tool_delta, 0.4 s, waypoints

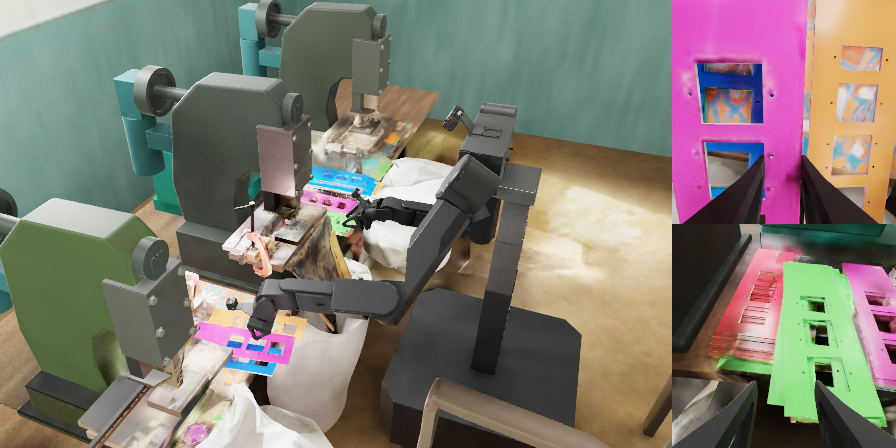R 39 1164 1724, -83 48 28, 29 -6 95, 45. L -220 1194 1201, -27 96 12, 15 -9 98, 27. Camera 1246, 0 56 83, 100 0 0

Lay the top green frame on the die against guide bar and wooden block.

R494509514498494509501 L511492517505495505473
